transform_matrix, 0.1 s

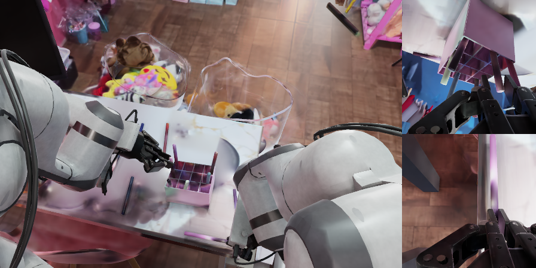R 290 -55 43, -1 51 -86, 100 0 -1, 9. L 432 158 139, 26 -60 -76, 86 49 -10, 24. Camera -89 -66 969, 60 15 -79, 24 -97 0
right matrix: 0.001 1.000 -0.011 0.290 0.859 0.005 0.512 -0.055 0.512 -0.010 -0.859 0.043; gripper: 0.009
left matrix: -0.433 0.864 0.256 0.432 0.628 0.493 -0.602 0.158 -0.647 -0.100 -0.756 0.139; gripper: 0.024

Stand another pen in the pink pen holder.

right matrix: -0.192 0.979 -0.067 0.292 0.890 0.202 0.409 -0.050 0.414 0.019 -0.910 0.083; gripper: 0.000
left matrix: -0.453 0.854 0.256 0.428 0.629 0.510 -0.586 0.166 -0.631 -0.105 -0.768 0.159; gripper: 0.023
